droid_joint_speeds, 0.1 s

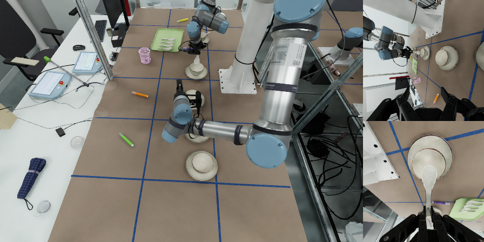R joints 23 -37 101 -149 104 344, 301 -153 179, -19 -56 -80, 97 -21 -8, 16. L joints -59 -96 -85 -208 -138 62, 425 377 271, 10 -89 -45, -6 44 -89, 87. Camera 385 1103 1016, 2 -57 -82, -100 -4 0

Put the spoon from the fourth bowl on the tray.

[0.38, -0.59, 0.25, 0.49, 0.06, -1.18, 1.00, 0.00, 0.00, 0.00, 0.00, 0.00, 0.00, 0.00]
